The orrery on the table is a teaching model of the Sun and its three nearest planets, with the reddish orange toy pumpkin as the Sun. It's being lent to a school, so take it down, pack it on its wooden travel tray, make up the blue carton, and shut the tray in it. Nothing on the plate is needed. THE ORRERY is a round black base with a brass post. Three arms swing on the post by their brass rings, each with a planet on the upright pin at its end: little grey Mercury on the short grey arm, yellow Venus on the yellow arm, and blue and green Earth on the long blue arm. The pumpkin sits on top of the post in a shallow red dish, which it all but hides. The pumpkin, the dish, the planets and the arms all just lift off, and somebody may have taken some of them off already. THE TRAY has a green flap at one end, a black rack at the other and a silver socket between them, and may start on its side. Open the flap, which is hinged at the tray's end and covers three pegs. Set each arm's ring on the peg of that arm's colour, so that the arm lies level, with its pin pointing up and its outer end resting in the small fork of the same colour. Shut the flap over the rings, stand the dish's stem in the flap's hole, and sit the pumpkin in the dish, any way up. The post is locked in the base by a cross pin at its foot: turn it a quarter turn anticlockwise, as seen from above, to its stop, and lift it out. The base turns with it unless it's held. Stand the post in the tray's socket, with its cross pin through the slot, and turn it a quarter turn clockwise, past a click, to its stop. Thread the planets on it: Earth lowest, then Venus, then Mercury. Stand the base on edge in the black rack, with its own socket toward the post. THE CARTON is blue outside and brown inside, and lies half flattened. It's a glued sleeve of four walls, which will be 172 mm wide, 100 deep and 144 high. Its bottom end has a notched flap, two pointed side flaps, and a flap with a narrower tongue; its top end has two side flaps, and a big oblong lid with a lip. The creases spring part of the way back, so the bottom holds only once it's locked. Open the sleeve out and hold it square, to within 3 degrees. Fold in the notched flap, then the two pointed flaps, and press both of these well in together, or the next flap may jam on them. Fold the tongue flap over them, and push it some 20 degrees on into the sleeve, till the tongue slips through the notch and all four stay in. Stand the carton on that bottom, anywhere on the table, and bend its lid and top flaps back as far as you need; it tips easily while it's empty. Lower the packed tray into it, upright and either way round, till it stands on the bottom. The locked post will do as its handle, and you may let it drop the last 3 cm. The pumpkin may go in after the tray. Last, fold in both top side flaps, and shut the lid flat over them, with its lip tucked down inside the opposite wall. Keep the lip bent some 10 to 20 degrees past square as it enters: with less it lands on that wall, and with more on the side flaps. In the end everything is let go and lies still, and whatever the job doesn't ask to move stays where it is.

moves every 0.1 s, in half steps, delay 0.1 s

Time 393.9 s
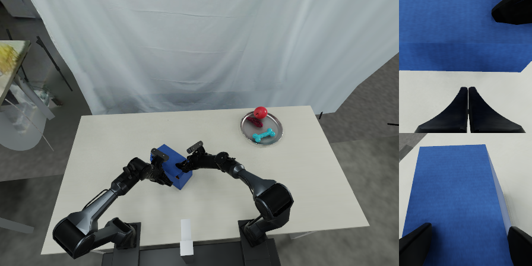C556 R486723356425560527560543568073 L464720338520594529583499444000

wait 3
L505504511502502500500
L510510519502506500500
L516514524
L520518528
